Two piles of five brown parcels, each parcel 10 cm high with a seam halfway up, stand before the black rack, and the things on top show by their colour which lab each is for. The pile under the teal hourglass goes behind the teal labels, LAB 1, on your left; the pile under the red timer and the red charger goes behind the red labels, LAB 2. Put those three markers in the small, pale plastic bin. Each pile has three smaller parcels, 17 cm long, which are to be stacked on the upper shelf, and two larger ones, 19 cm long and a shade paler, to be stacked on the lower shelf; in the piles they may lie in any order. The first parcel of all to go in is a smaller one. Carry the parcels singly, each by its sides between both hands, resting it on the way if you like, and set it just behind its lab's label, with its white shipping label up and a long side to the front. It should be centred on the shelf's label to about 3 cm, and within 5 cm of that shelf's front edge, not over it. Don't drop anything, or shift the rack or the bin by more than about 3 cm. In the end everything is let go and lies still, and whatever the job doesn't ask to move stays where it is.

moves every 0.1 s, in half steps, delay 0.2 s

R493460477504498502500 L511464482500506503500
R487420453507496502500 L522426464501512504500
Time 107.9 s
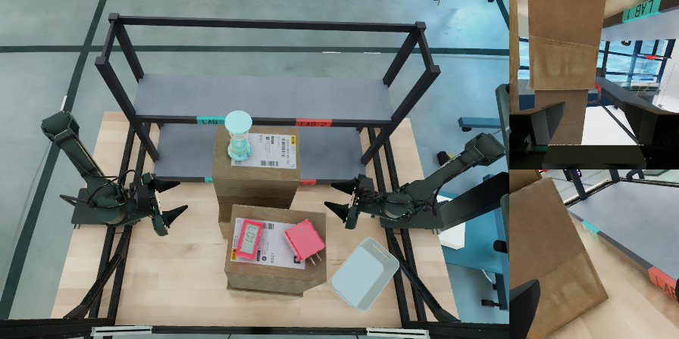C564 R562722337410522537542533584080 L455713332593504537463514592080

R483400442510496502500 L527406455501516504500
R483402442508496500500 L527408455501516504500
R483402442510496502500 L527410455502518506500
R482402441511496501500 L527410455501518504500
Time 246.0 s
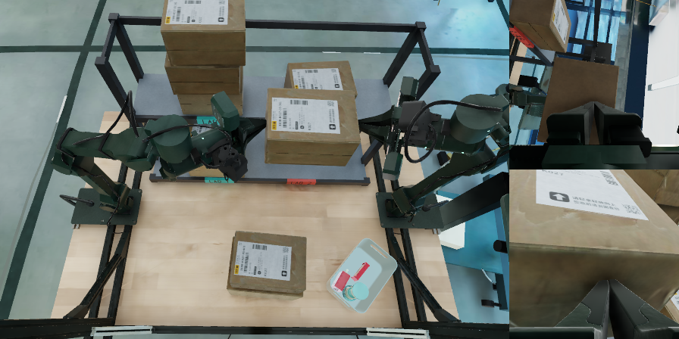C564 R553628340412531537528470591000 L510628342588505548497401515000

R500510521500502497500 L514510519500498500500
R500510524 L517510522
R500510524499502496500 L514510525501498501500
R500510524 L514508522500498500500
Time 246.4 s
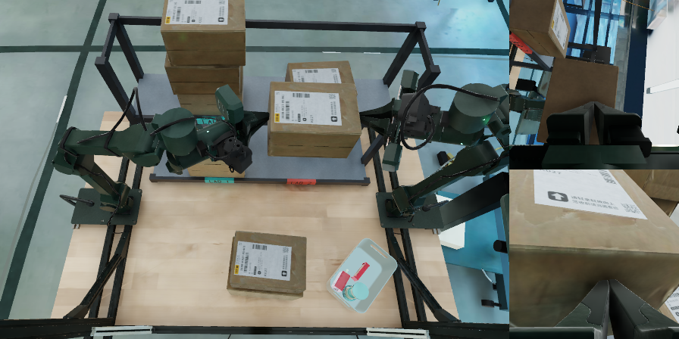C564 R554629346413531538529470591000 L511629347587504549496401515000

R502508523500500497500 L516510524
R500510524500500497500 L517510522500498500500
R500510521 L514512519
R500510521499502496500 L514510519500498503500
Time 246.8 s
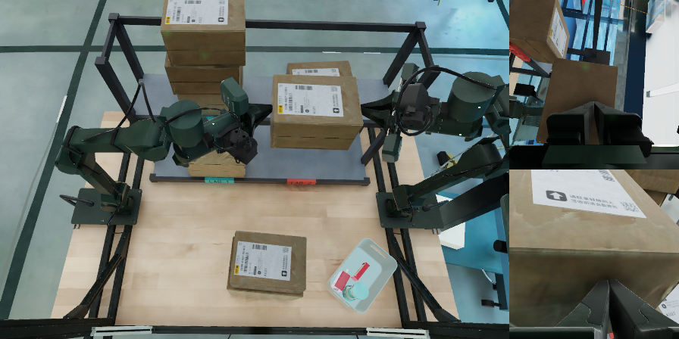C564 R556630351414533540530470590000 L513630353586504552495401515000

R499510523 L516510521500498503500
R499508525500502494500 L516510524500498500500
R499510525 L514508522500498500500
R501508526500500497500 L517510522500498503500
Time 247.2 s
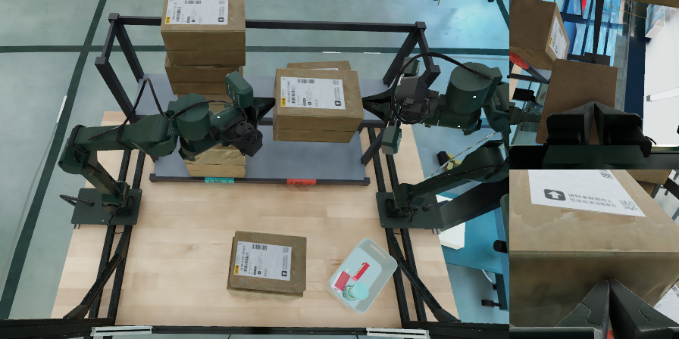C564 R558631356416534542532469590000 L514631358584504554495401515000

R501510526499502496500 L516508524500498500500
R500510524 L516510524500498500500
R500508524 L516510521501498501500
R500508524499500496500 L514510519500498503500
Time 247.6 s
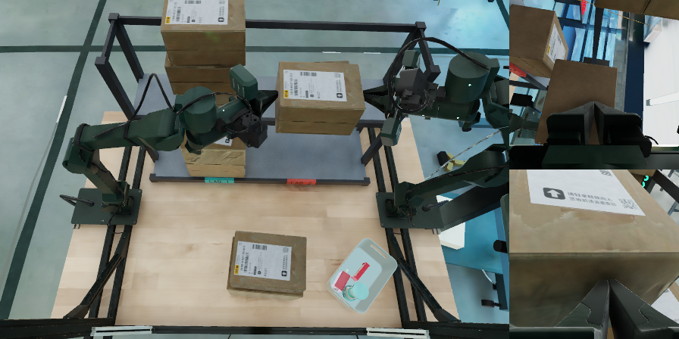C564 R560632362418536544534469589000 L516632363582504557494401515000

R500506524500502494500 L516510521500496503500
R501508526 L517510522
R501508526499500496500 L517510522499496501500
R501508526499500496500 L517510522499496501500
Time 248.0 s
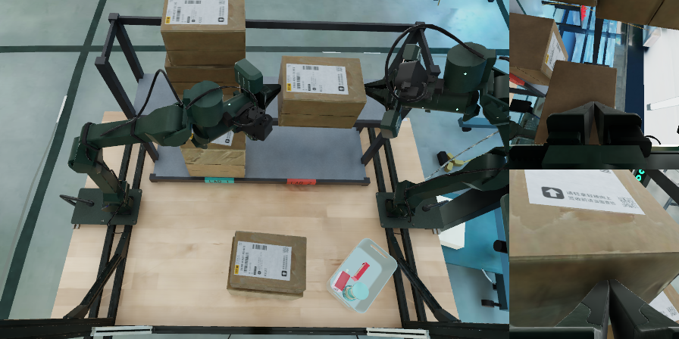C564 R561633366419538545535468588000 L518633368580504559495401514000

R503506527499502496500 L516508521499496501500
R501508528499502496500 L516510524500496503500
R500508527499500496500 L517510522
R499508525500500494500 L516508524500498503500
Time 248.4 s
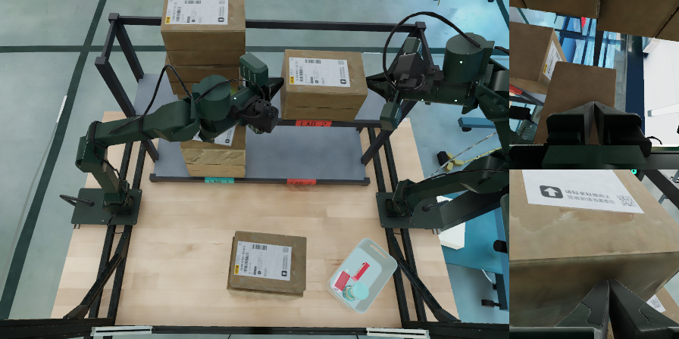C564 R564634373422540548536467587000 L520634374577505563495401514000

R500508527500502494500 L516510524500496503500
R501508526498502494500 L517510522500496503500
R501510528498500494500 L516510524500496503500
R501508526499500496500 L516510524500496503500
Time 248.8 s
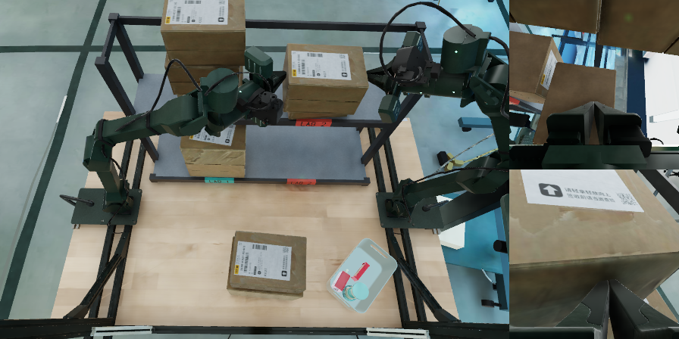C564 R565635378425543550537465586000 L521635380574506567496401514000

R500508527500500494500 L517512522500496503500
R501508526500500494500 L517510522500496503500
R500506524499500496500 L514510519500496503500
R500506524499500496500 L514512519500496503500
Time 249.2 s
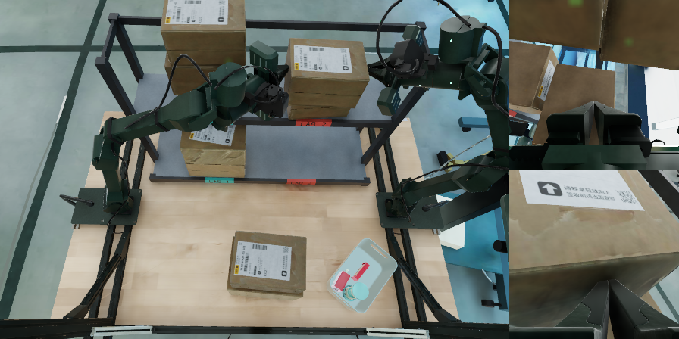C564 R567636384428546552538464585000 L523636386571507570496401514000

R502504523499500496500 L516510521499496501500
R501504526500502494500 L516512524500496503500
R500504524499502493500 L513510523500496503500
R503504524499500493500 L514512522500496503500
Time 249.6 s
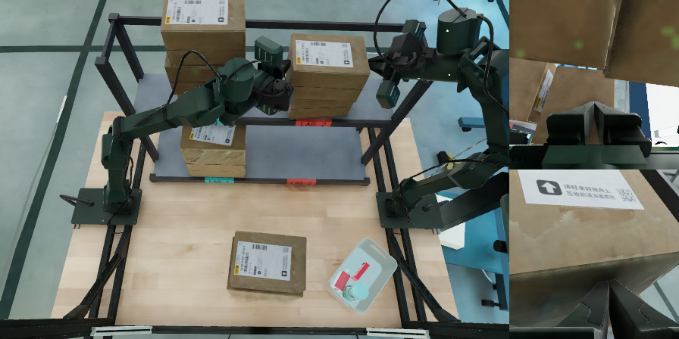C564 R569637388430548553539463584000 L524637390568508573497401514000

R504506526500500494500 L516512521500496503500
R503506527500500494500 L514512522500494503500
R499504520499500496500 L515510516
R495510507 L511514503
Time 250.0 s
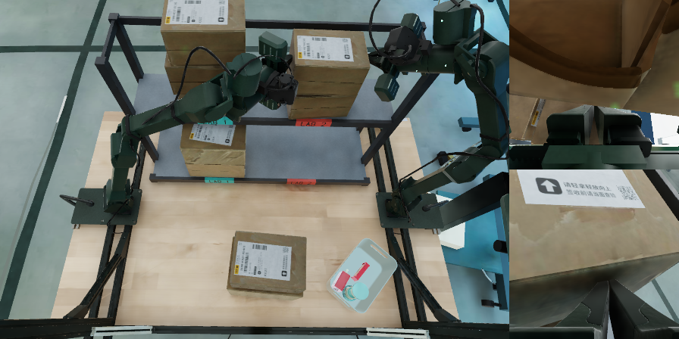C564 R570639395435553555539461583000 L525639397563509577498401513000

R492518500 L510522496
R490520498 L510524494
R490518498 L510522494
R501508499 L500512494499502501500
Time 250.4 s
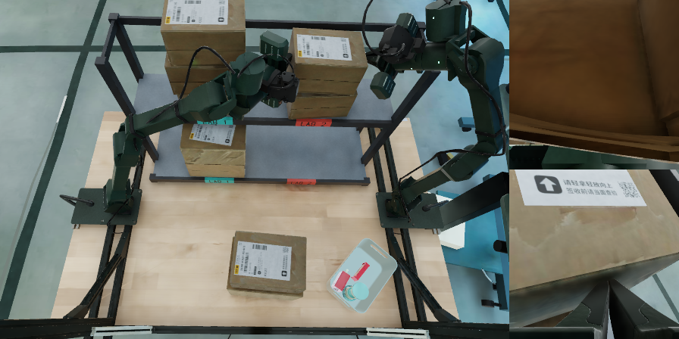C564 R570642397437554555539461583000 L525641398561509578498401513000

R511500498500498500500 L489500497
R510498496 L493502495
R513488494 L488492492
R519476491 L480482486
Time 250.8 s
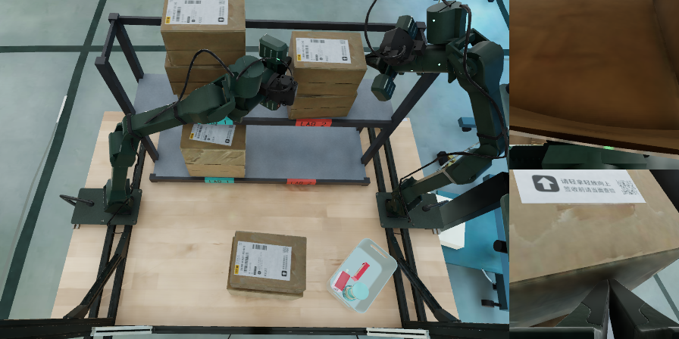C564 R571643397435554554537461584000 L525643398563510577499401514000

R514454455512498508500 L466456456504504499500
R500438422522496515500 L459440430506508500500
R495430408524496518500 L454430415507510502500
R498430408524496518500 L454430415507510502500
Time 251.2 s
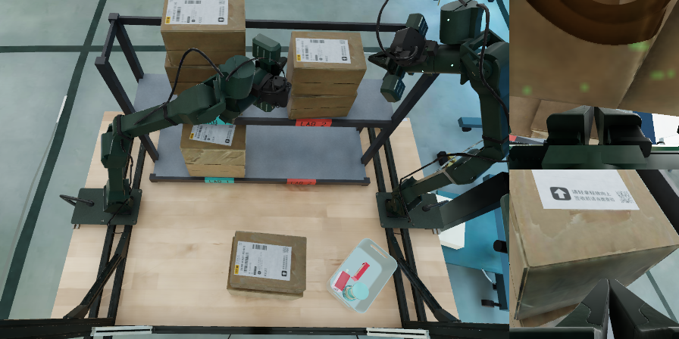C564 R573634388432547556538457582000 L520635389566509575500401512000

R499432412526498517500 L455432417508508500500
R499434415526498517500 L457434418508508500500
R500460452515500511500 L473460452504506502500
R502486487 L490486485
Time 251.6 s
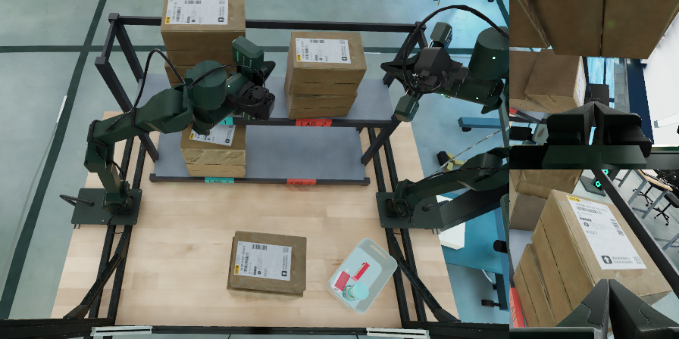C564 R571620369426527561541446574000 L511621372571505571501400506000

hold
hold
hold
hold
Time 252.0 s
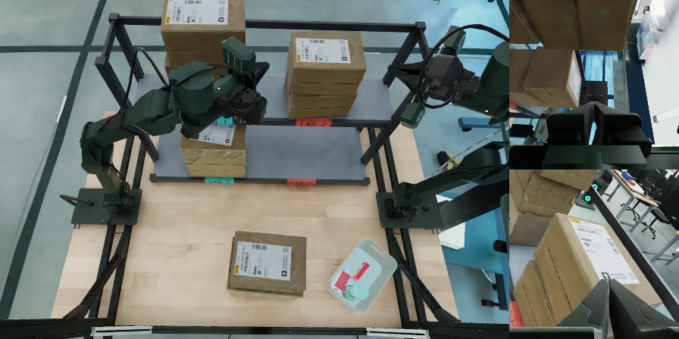C564 R572618367425524562542445572000 L509620371571505570502400505000

L503506492
L512522468497504503500
L524548431495510507500
L526570399495514512500
L523592370496516517500
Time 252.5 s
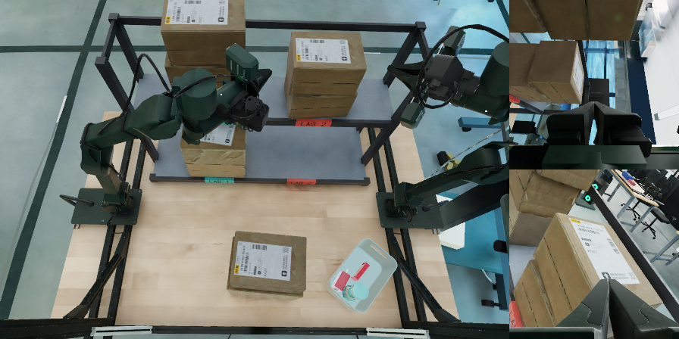C564 R571618367425524562542445572000 L511623366573507568504400507000

L512608348499518517500
L494618334502520517500
L470622328505522517500
L447622333507524517500
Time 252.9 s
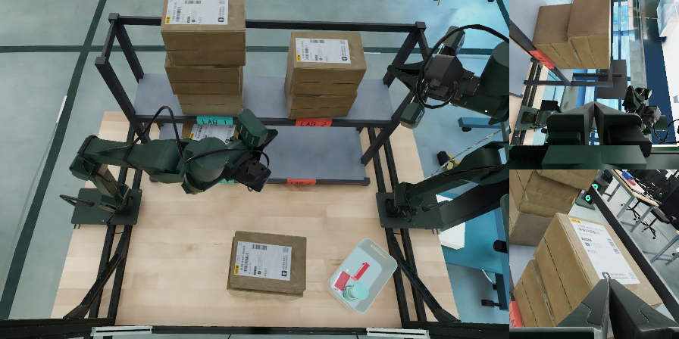C564 R571618367425524562542445572000 L514645334580518558518402506000

L428620344512524513500
L416612363514522509500
L410600387514520506500
L412582413514520504500
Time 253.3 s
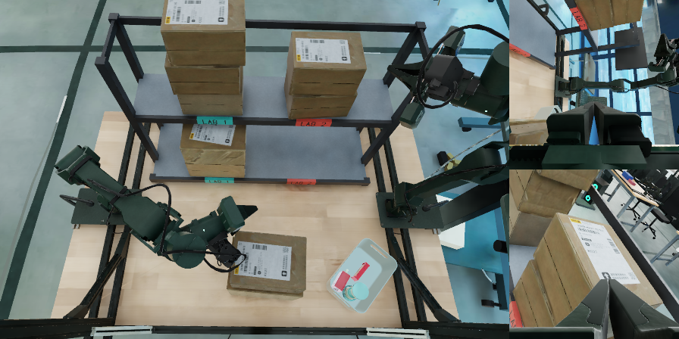C564 R571618367425524562542445572000 L501669302586522545527404495000

L422566436514518501500
L440548457510512499500
L463528477506506500500
L485510492
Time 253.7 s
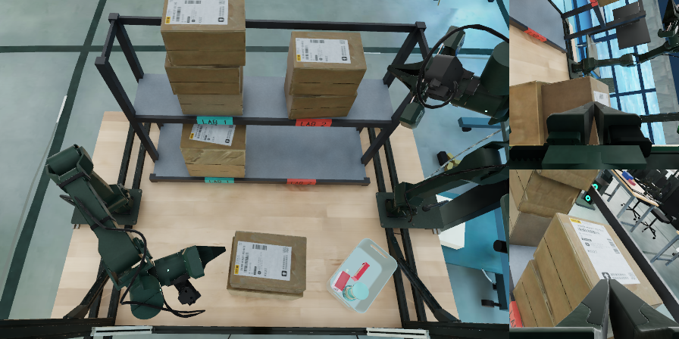C564 R571618367425524562542445572000 L485683287591520536527405483000

L496502498
hold
hold
hold
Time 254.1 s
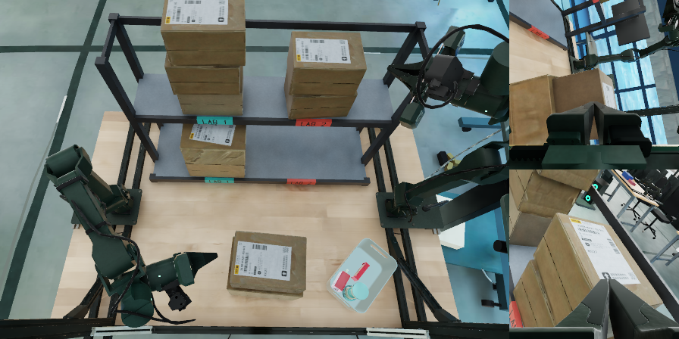C564 R571618367425524562542445572000 L483685286591520535527405482000

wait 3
R492504497497498500500
R467516487494496500500
R432532472489490499500
R404552452483486499500
R385570425480484499500
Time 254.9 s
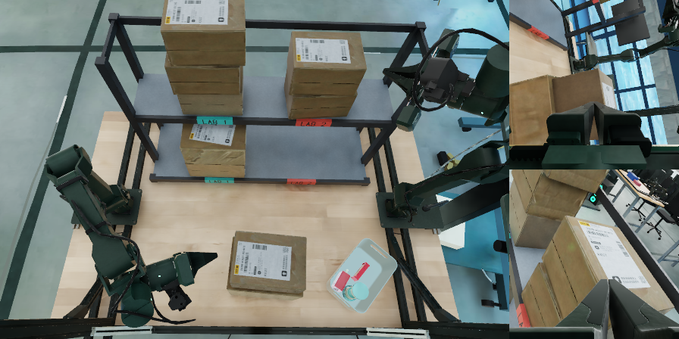C564 R565621364423526559540448576000 L483685286591520535527405482000

R379588394480482499500
R385604364480480496500
R403620340480478496500
R431630323483478496500
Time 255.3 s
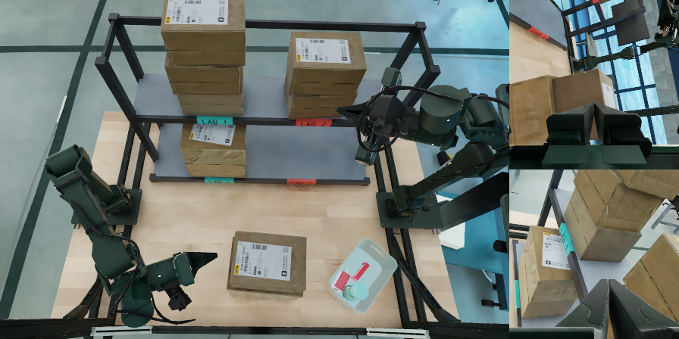C564 R542639343417535544528458586000 L483685286591520535527405482000

R461636315485478498500
R492634320487480498500
R519628338489482499500
R536614363492484500500
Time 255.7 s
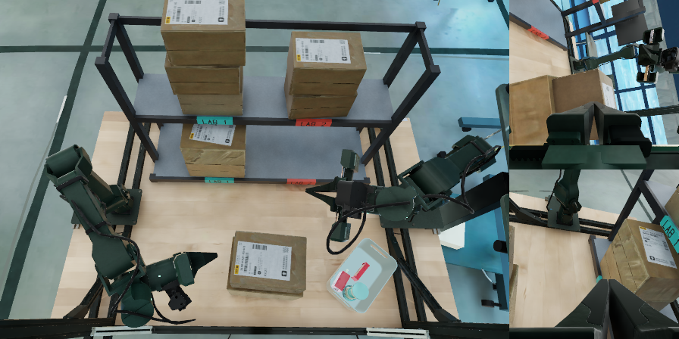C564 R533666307412540527514467594000 L483684286591520535527405482000

R542596393493486501500
R538568426494488502500
R527540458499494501500
R509516484
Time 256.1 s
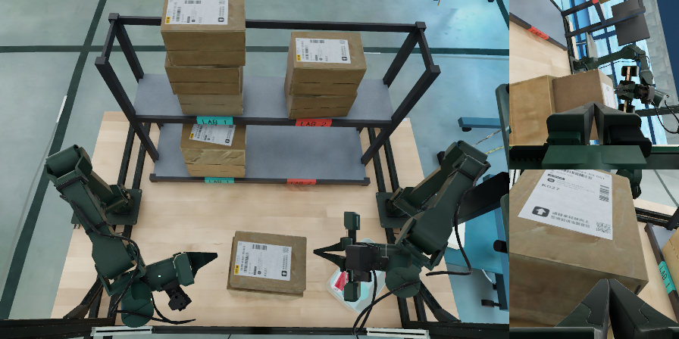C564 R541685284410540515504473596000 L483684286591520535527405482000

R501504499
hold
hold
hold
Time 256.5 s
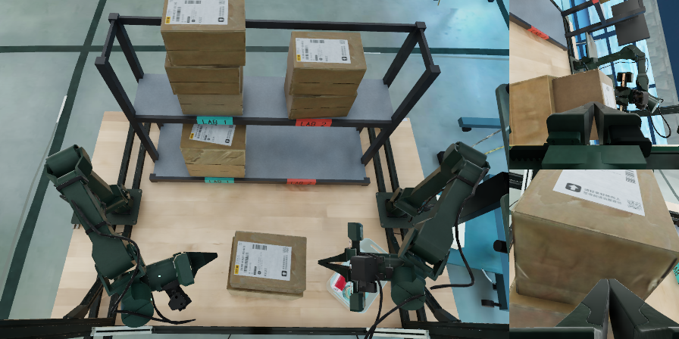C564 R542687282410540515503472596000 L483684286591520535527405482000

R493504498 L509508498
R485510498499500501500 L517516495
R480512496498500504500 L520522493
R482514495 L522524494501500499500
R485510495 L519520494
R483510499 L521516497
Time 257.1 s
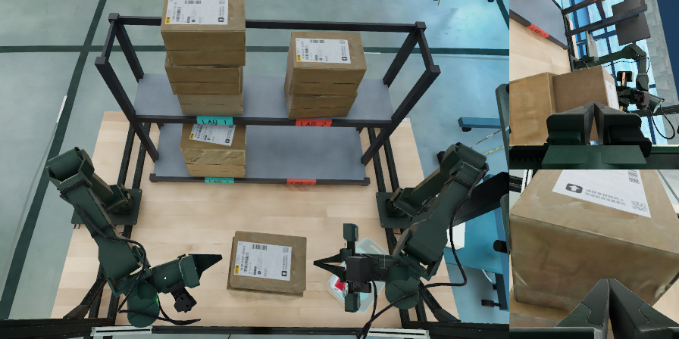C564 R539689281409539515504473596000 L487688285591519536526405483000

R479508500 L524512500
R484504501 L520510501
R487502501500500500500 L518506500500502500500
R484500503 L517504495
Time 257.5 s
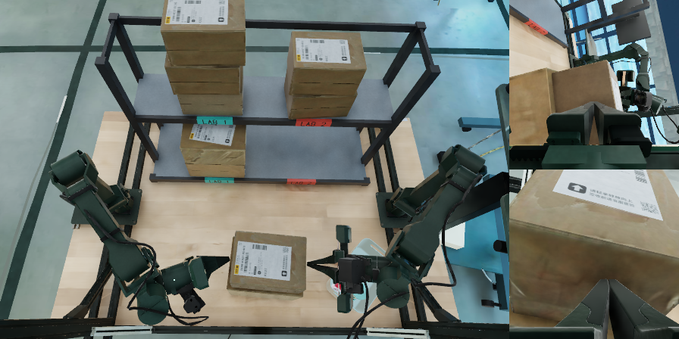C564 R535691282409539515504473596000 L491690285591519536526405482000

R489488502 L511490498
R493476501 L506476498
R505452533500502506500 L512454529498498494500
R516436563500504508500 L522436558496498490500
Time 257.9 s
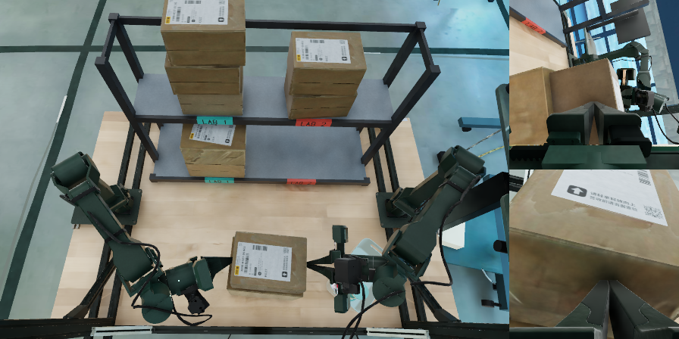C564 R534690281409540514503473596000 L492689285592518535526405481000

R520428579501504507500 L527428575498496486500
R520430579501502507500 L527428572499496487500
R521430578501500507500 L527432570499496487500
R520432579501502507500 L527430570499498487500
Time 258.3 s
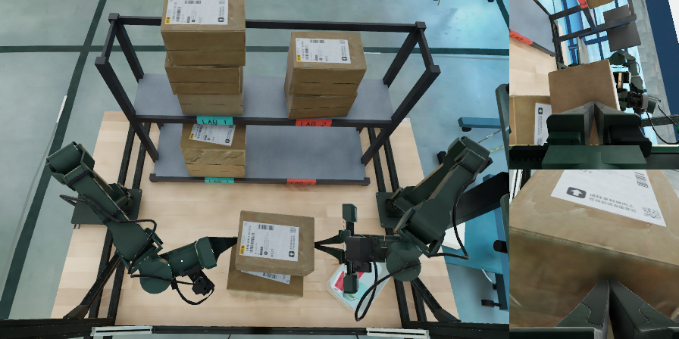C564 R538678292408536514505473596000 L496677296592512538520404483000

R518432575500502506500 L527432570499498487500
R518434575500502506500 L527432570501498486500
R516436572502500506500 L529432565501500486500
R512440570 L529432565499500487500
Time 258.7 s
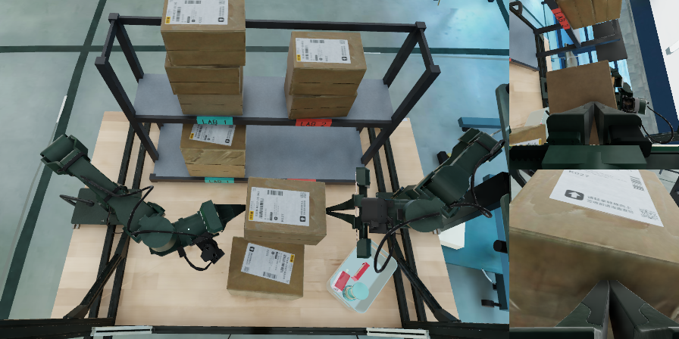C564 R542663308406532515506473596000 L500662311591504541512402484000

R514438570501500504500 L527434564499500487500
R516438572501500504500 L527436564499500487500
R519436572502500506500 L529434563502500487500
R519434572500500506500 L530436561502500487500
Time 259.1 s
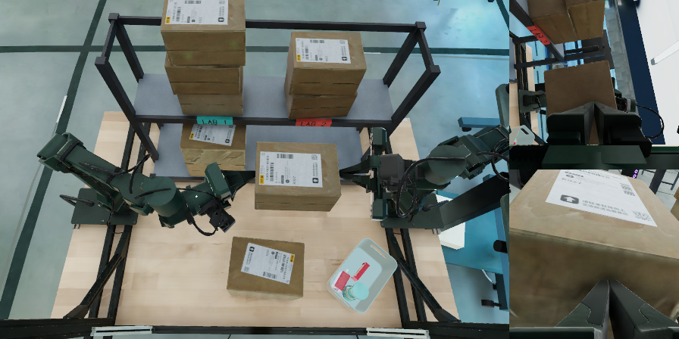C564 R548647326405526516509475596000 L506646327590495543501401486000

R516436572500498506500 L530436564502500487500
R516436572 L530438564502500490500
R508462542 L521466535
R498492510 L509494508
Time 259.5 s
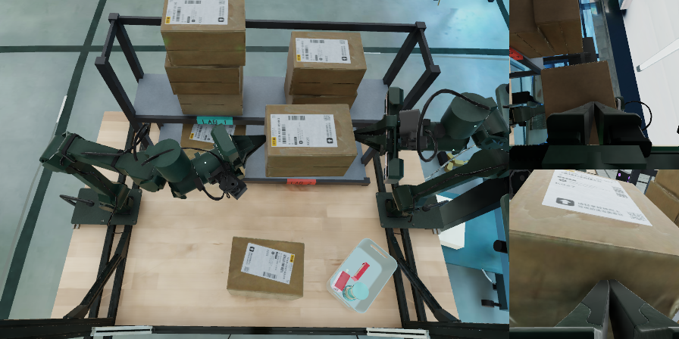C564 R552634339404521516511475596000 L510634339589487544493401485000

R492506497 L506506495
R490508498 L506506495
R490506498 L506506495
R492506500 L507506496
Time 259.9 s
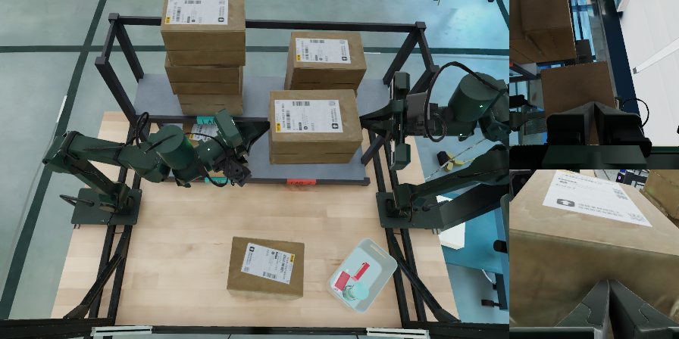C564 R554631343404521516510474596000 L511631342588485545491402484000

R492508500 L506506498
R493508498 L506506498
R492506497 L507508496
R492506497 L507508493
R492506500 L506506495
R492506500 L507508496
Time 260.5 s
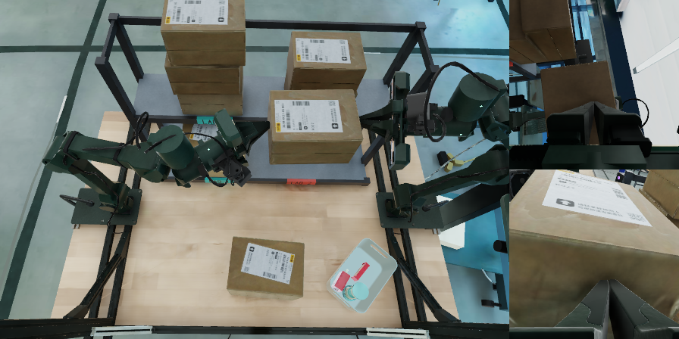C564 R553631343404521516510474596000 L511631342588485545491402484000

R503478530500500503500 L517476528502498496500
R512448562500500506500 L528448558500494492500
R517434579500502508500 L533434573501492489500
R518434580498500507500 L533436573500490492500
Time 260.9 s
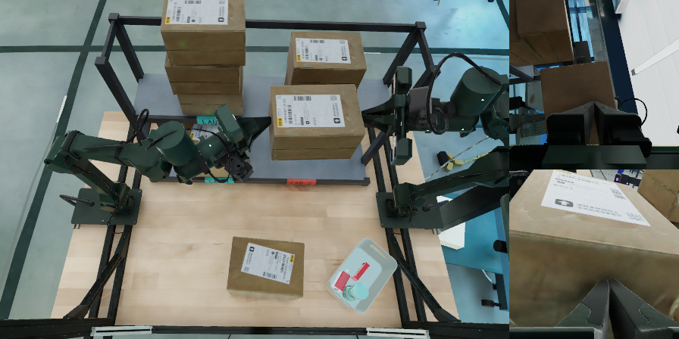C564 R555627347403519517512475596000 L512627346587483546489402484000

R511458557 L527460551502494496500
R504480534499498501500 L519484531501496499500
R502490523 L516496521500498500500
R501490526500500503500 L516496521500498500500
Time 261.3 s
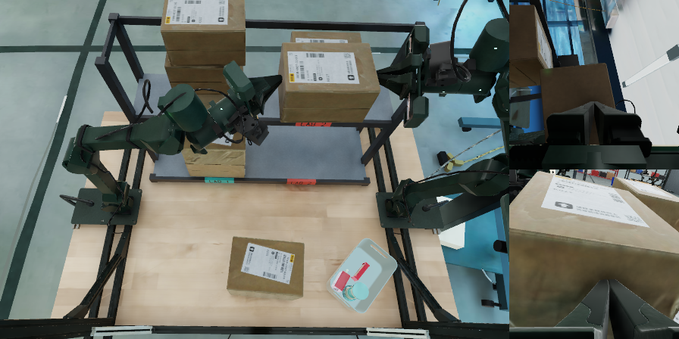C564 R559616360403515518514475596000 L516614360582477552484403483000

R501490526 L517494519500498500500
R500490527 L517494519501498499500
R503490527499498501500 L519494521501496499500
R500492521 L519500515
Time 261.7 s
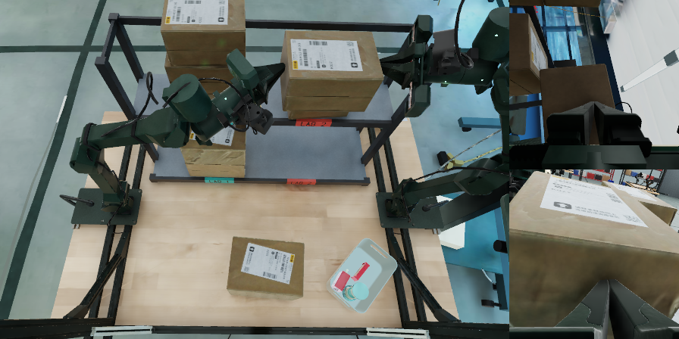C564 R560613365403513519516475596000 L517612365580475555482403483000

R500498521 L516504518500498500500
R501500526499500501500 L517508522499496501500
R503502530 L520508525500496503500
R501502531 L517506525500496500500
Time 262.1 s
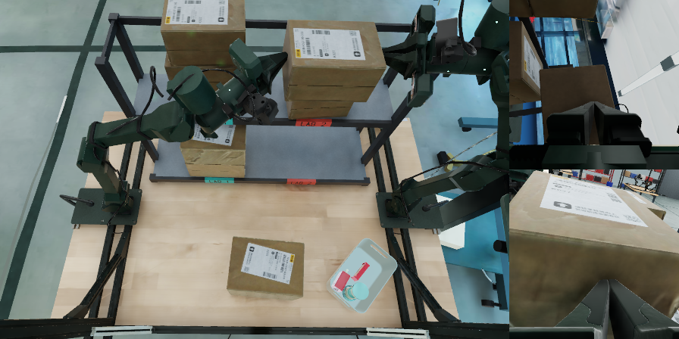C564 R562612370403512520516476596000 L519610370577474558481404482000

R503500530501498501500 L518510524501496501500
R503500527 L520510525501496501500
R504500529500498503500 L518508527501496501500
R502500520 L517510517
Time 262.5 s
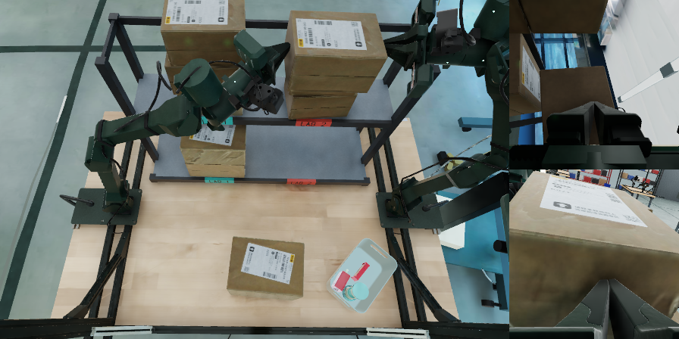C564 R563611376403510520517475595000 L520609375574473562480404481000

R502502517 L519512518499498501500
R505504520 L519514521499496501500
R506504524 L518516524501494501500
R504504523501498501500 L520518525501494501500
